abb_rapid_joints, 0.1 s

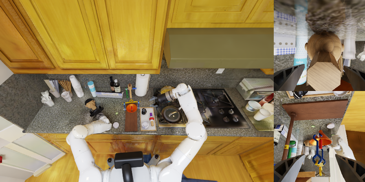R joints 37 -46 -44 -54 -96 -4 -86, 516 -182 287, 10 80 -59, -99 14 1, 52. L joints -8 -57 53 -81 60 43 -66, 664 391 76, 78 60 -15, -61 79 0, 65. Camera -87 -37 1111, 67 -4 -74, -6 -100 -1
T_ROB_R: MoveAbsJ [37.4,-46.3,-44.4,-53.8,-96.4,-3.8,-86.4], vmax, fine, tool0;
T_ROB_R: g_MoveTo 52.2;
T_ROB_L: MoveAbsJ [-7.5,-57.3,52.5,-81.1,60.2,43.4,-66.3], vmax, fine, tool0;
T_ROB_L: g_MoveTo 65.2;

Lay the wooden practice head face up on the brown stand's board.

T_ROB_R: g_MoveTo 52.0;
T_ROB_L: MoveAbsJ [-6.6,-57.3,51.8,-79.1,59.4,42.7,-64.7], vmax, fine, tool0;
T_ROB_L: g_MoveTo 66.3;
